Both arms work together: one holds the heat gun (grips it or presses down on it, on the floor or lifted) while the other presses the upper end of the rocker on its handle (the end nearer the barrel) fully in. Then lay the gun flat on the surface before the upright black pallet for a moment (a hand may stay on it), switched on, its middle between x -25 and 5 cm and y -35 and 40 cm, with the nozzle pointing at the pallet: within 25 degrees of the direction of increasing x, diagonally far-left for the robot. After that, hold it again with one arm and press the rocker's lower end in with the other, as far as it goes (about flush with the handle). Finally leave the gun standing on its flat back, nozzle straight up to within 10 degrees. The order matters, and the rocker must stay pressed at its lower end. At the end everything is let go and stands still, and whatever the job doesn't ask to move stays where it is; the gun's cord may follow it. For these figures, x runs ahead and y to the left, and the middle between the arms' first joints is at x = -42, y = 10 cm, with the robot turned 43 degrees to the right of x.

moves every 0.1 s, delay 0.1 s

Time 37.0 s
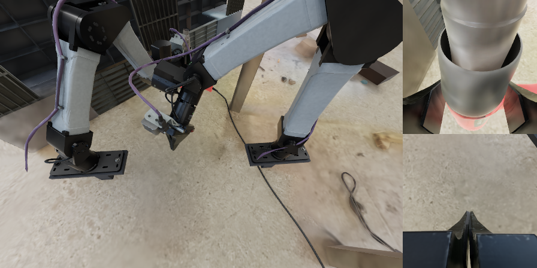C559 R482606300461564434415502553000 L486609420544516588589502455070

L503499488506502496490
L504497489506502496490
L503497489506502496490
L503497489506502496490
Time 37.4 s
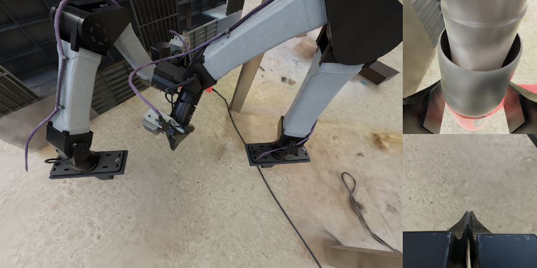C559 R482606300461564434415502553000 L486610420544516588589502455070

L503497489505502496490
L503497492505502497490
L503496495504501497490
L504496496503501498490
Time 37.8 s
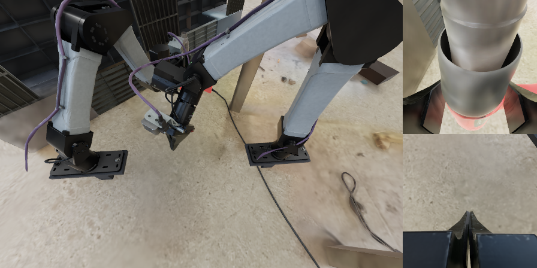C559 R482606300461564434415502553000 L485610418544513589589502455070

L504496497502501498490
L504496498
L504497499
L505496499
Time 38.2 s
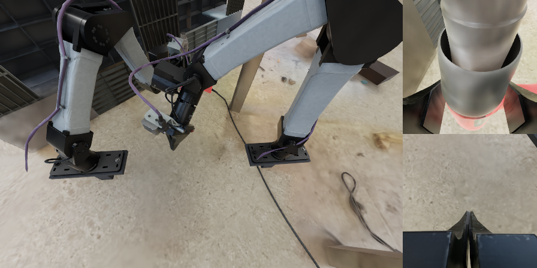C559 R482606300461564434415502553000 L485610418544511589589502455070

L504496499
L504497499
L503497499
L502497500
